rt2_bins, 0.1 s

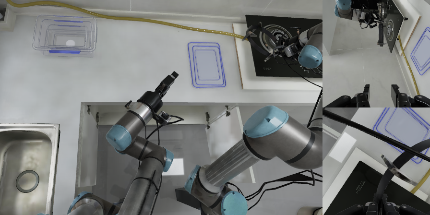R 635 -600 258, 23 3 -97, 88 42 22, 8. L 496 -23 399, 68 -72 -17, -7 16 -98, 40. Camera 165 177 1151, 28 -17 -94, -16 -98 13

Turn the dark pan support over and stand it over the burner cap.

0 136 109 123 120 125 127 255 128 128 128 128 128 128 139
